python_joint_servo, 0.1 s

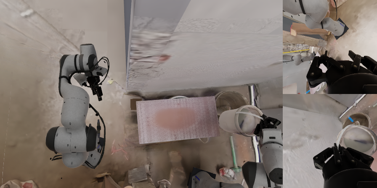R joints 33 -37 -4 -118 -40 117 -40, 473 -364 766, 75 -20 -63, -61 16 -78, 10. L joints -20 2 35 -115 -12 67 55, 331 504 428, -68 -37 -63, 34 60 -72, 89. Camera 213 334 1624, 19 -7 -98, 31 -94 13
right.servo_j([0.585, -0.642, -0.074, -2.062, -0.704, 2.043, -0.696])
right.gripper.move(0.010)
left.servo_j([-0.342, 0.042, 0.608, -2.003, -0.214, 1.164, 0.965])
left.gripper.move(0.089)

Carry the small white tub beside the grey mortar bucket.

right.servo_j([0.545, -0.705, -0.129, -2.101, -0.781, 2.127, -0.734])
right.gripper.move(0.000)
